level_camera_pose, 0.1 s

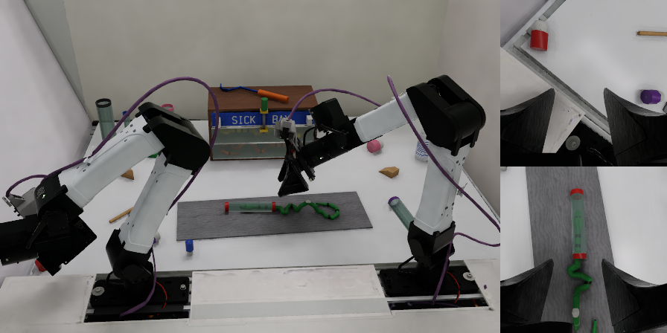R 78 731 1033, -86 51 3, 4 2 100, 61. L -383 746 808, -37 62 69, 68 -32 65, 61. Camera 822, 0 55 84, 100 0 0
R519683508414551503504502600061 L404687452463562569568468565061

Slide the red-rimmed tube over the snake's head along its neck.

R519683508414551502503502600063 L393685448448551568578497562061
